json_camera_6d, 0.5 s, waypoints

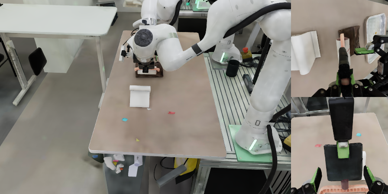R 10 -186 1277, -4 98 -21, -100 -3 3, 87. L 5 -167 1239, 2 14 99, 4 -99 14, 19. Camera 869, 0 -77 -64
{"right": {"position": [0.010, -0.186, 1.277], "rotation": [-0.022, -0.207, -0.978, -0.999, -0.031, 0.030], "gripper": 0.087}, "left": {"position": [0.005, -0.167, 1.239], "rotation": [-0.999, -0.036, 0.030, 0.040, -0.989, 0.144], "gripper": 0.019}}

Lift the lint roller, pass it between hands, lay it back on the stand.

{"right": {"position": [0.006, -0.158, 1.272], "rotation": [-0.025, -0.214, -0.977, -0.999, -0.029, 0.032], "gripper": 0.047}, "left": {"position": [0.005, -0.167, 1.239], "rotation": [-0.999, -0.030, 0.031, 0.034, -0.989, 0.141], "gripper": 0.000}}
